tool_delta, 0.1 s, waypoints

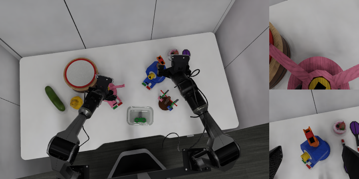R 157 964 383, -18 70 69, 98 19 7, 89. L -149 1152 314, 12 90 41, 93 4 -35, 44. Camera 1257, 0 96 27, 100 0 0

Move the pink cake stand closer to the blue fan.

R499500499500500500501 L558504514493508509481
